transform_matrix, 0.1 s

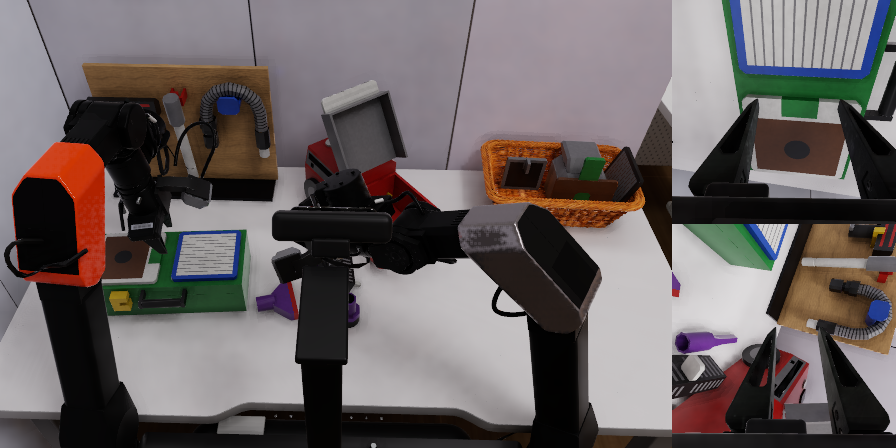R 288 67 173, 54 71 -44, 30 32 90, 29. L 299 296 133, 11 -12 -99, -99 -7 -10, 56. Camera -385 -19 859, 70 2 -71, 3 -100 0
right matrix: -0.784 0.304 0.542 0.288 0.619 0.324 0.715 0.067 0.041 0.896 -0.442 0.173; gripper: 0.029
left matrix: 0.058 -0.992 0.110 0.299 -0.990 -0.071 -0.123 0.296 0.130 -0.101 -0.986 0.133; gripper: 0.056

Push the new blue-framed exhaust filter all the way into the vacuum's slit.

right matrix: -0.831 0.177 0.528 0.274 0.556 0.311 0.771 0.100 -0.027 0.934 -0.357 0.120; gripper: 0.030
